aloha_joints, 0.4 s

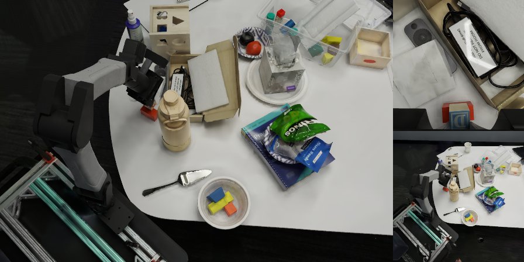R joints 25 100 61 -31 11 18, 315 128 80, 40 -3 -92, 8 -99 6, 26. Camera 20 -348 978, 32 29 -90, 65 -76 -1
[0.443, 1.741, 1.066, -0.537, 0.194, 0.314, 0.36]

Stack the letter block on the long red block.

[0.447, 1.769, 1.032, -0.522, 0.188, 0.330, 0.00]
